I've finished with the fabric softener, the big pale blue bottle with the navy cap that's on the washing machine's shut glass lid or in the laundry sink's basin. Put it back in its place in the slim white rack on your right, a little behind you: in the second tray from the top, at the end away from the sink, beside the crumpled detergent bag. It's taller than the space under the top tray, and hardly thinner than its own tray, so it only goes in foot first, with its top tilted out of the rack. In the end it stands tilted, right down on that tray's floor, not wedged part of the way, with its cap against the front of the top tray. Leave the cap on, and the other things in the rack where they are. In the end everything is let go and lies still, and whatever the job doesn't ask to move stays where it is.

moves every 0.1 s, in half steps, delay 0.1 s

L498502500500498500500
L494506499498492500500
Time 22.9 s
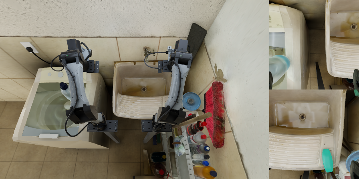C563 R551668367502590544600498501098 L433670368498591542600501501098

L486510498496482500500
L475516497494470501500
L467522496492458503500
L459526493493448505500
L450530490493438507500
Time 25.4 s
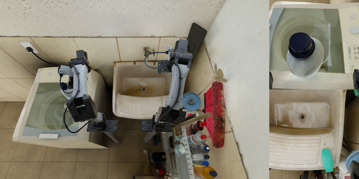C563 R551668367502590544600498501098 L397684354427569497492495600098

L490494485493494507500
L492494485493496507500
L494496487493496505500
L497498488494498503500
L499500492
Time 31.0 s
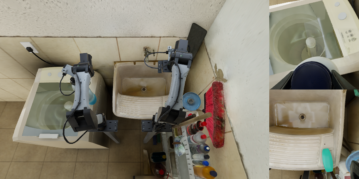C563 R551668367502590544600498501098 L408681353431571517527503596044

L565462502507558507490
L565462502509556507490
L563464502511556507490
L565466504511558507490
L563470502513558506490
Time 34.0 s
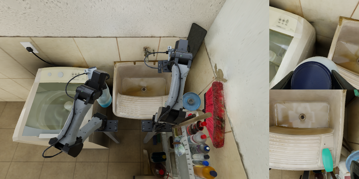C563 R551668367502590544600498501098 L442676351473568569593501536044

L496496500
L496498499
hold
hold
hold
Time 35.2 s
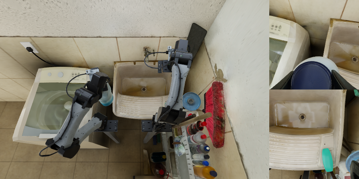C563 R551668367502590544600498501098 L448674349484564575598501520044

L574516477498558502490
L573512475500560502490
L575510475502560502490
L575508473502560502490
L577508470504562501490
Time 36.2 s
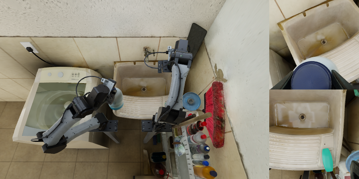C563 R551668367502590544600498501098 L471677337535561571587508451044

L571502453510564499490
L570502449510564499490
L572502445510566499490
L569504441508564499490
L567504437506564497490
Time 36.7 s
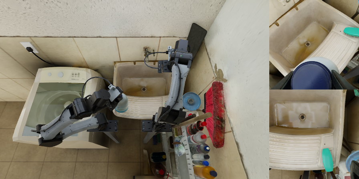C563 R551668367502590544600498501098 L481680328556560557563513424044

L564508430504564498490
L561510426502564498490
L557514419500566498490
L552518415498564498490
L545522410496564499490
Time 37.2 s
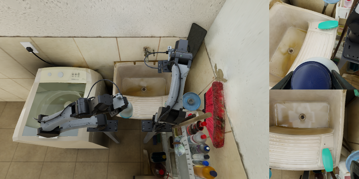C563 R551668367502590544600498501098 L490685315570563534531516406044

L541524404492564501490
L534526403490562501490
L532528401486562504490
L527518424488546501490
L525520422488546503490
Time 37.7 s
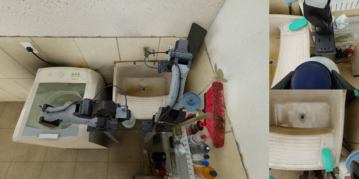C563 R551668367502590544600498501098 L494692300573568507498512401044

L524524412486550504490
L521518423488544501490
L520522415486544504490
L521524409484546504490
L520522415484542504490
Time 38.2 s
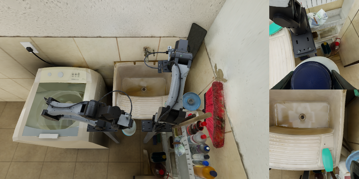C563 R551668367502590544600498501098 L497697288569571488475509404044

L526524412484540502490
L529520406484542500490
L534522395484544500490
L526510418484534498490
L530508420483530494490
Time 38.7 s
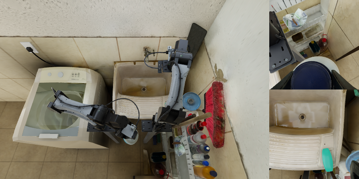C563 R551668367502590544600498501098 L502705274561575473455504411044

L532510417483530492490
L538516403483534492490
L534512415483530492490
L534510415483528490490
L540508413482528486490
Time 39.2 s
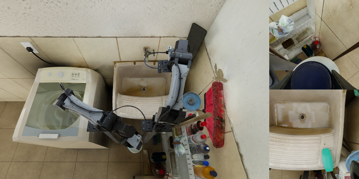C563 R551668367502590544600498501098 L508710263558573464445503416044

L544514402484530484490
L536508417484526486490
L538504419484524482490
L544504416483524478490
L551512409483526476490
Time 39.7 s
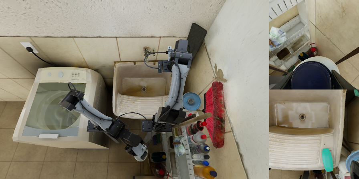C563 R551668367502590544600498501098 L516717250558569457437504422044

L541504424485522480490
L546500428485522476490
L551498425484522470490
L561506418486524465490
L546492432486520469490
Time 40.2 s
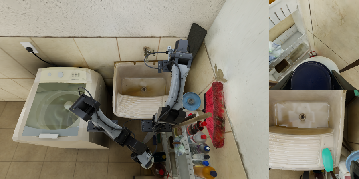C563 R551668367502590544600498501098 L525726240559565452432509427044

L552486433486520465490
L564480432485520460490
L577490424486522453490
L582494428488520449490
L585490433489520443490
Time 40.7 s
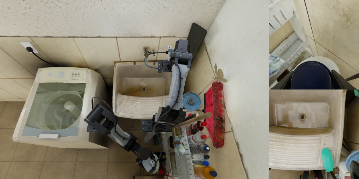C563 R551668367502590544600498501098 L533737234563559450429517432044

L583480437489520439490
L566460446487518447490
L561452456486516451490
L556452463487514457490
L554462465489514461490
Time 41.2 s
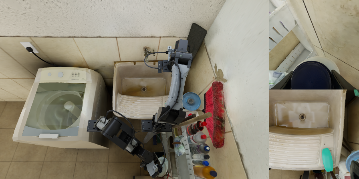C563 R551668367502590544600498501098 L543743228570548447430530436044

L547470470492514465490
L538472477492512469490
L534470478492512471490
L529464476491512473490
L531460476491512473490
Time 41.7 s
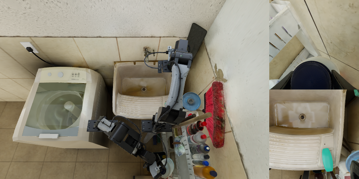C563 R551668367502590544600498501098 L548748227572545447431535437044

L531458476490512471490
L532460478490512471490
L528460478491512473490
L522456479491512475490
L518454480489514477490
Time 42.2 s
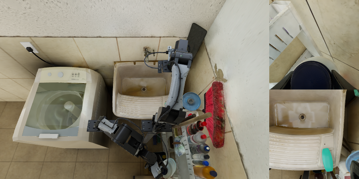C563 R551668367502590544600498501098 L550749226573543447432537437044

L516452480489514477490
L516452480489512477490
L514452480489512477490
L511454478489512479490
L510458481492510481490
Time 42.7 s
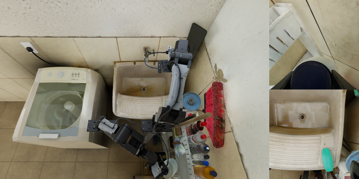C563 R551668367502590544600498501098 L551748225573540444432539438044

L508466487492506485490
L507476493495502489490
L504486498497500494490
L502496502
hold
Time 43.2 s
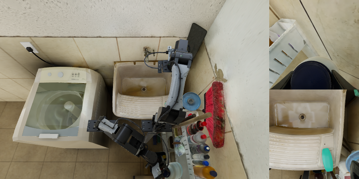C563 R551668367502590544600498501098 L553743223574533441433542439044

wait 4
L529510503504502500490
L557520503506506497490
L571524501507508495490
L569538502508508497490
L560550499510510499490
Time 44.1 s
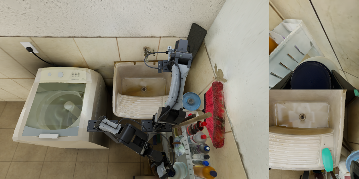C563 R551668367502590544600498501098 L564744225575530441435545439044

L547558492508512503490
L539570491507510507490
L539572491503504508490
L535562492501502508490
L535560494493488511490
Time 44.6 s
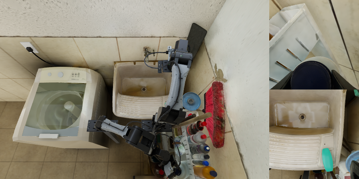C563 R551668367502590544600498501098 L575757224574532441433546441044

L536556496486478514490
L528540497485478512490
L528534501481470512490
L526526499477464513490
L523514493481470508490
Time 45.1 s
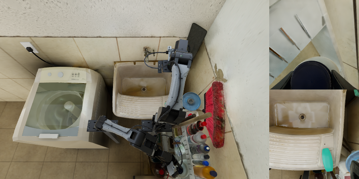C563 R551668367502590544600498501098 L582767226580533450440537429044

L519512490479470509490
L517510492479470509490
L519512494481468510490
L514512496485474508490
L510514499487478510490
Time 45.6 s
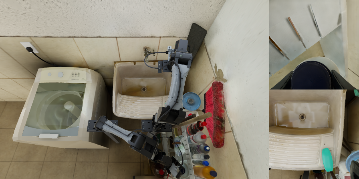C563 R551668367502590544600498501098 L586768225587531460452529417044

L508520501489478511490
L510522501489478511490
L510524499489478511490
L508522499491480509490
L504516500493484509490
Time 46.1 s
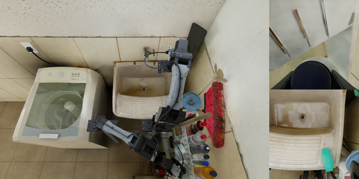C563 R551668367502590544600498501098 L588771225589532467460523411044

L500512500495488507490
L500508498497492506490
L498508496497494506490
L497508494497496506490
L497508494497496506490
